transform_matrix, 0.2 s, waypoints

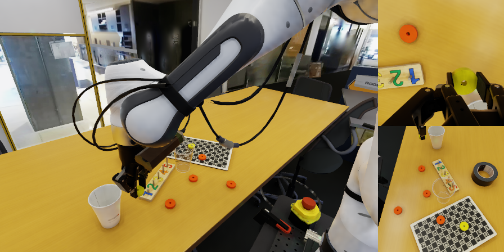R 476 249 133, 1 0 -100, -26 97 0, 35. Camera 106 463 527, 60 -68 -43, -74 -67 2
matrix: -0.966 -0.259 0.015 0.476 -0.259 0.966 0.001 0.249 -0.015 -0.003 -1.000 0.133; gripper: 0.035

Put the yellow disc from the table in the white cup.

matrix: -0.965 -0.263 -0.005 0.508 -0.263 0.965 -0.007 0.282 0.006 -0.005 -1.000 0.141; gripper: 0.020
